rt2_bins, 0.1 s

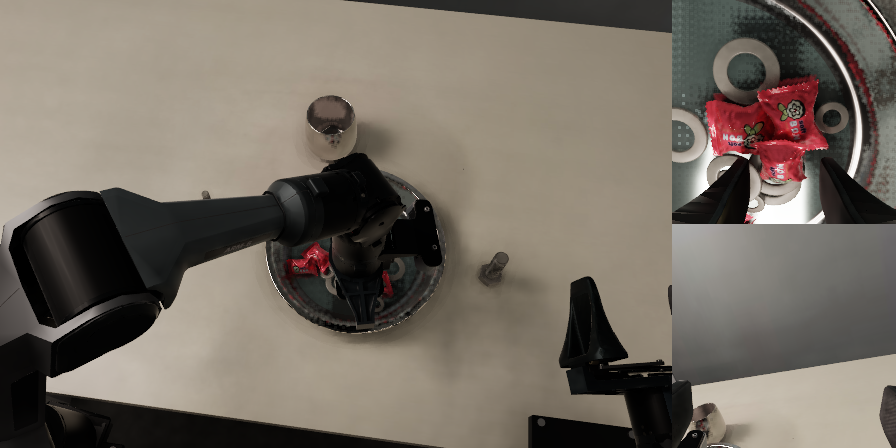R 180 -257 249, 98 20 4, 20 -93 -31, 100. L 241 -11 33, 0 0 -100, -97 -23 0, 37. Camera -13 -19 741, 42 6 -91, 13 -99 0

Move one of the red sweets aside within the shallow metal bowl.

0 128 128 128 128 128 128 0 128 128 128 128 128 128 159
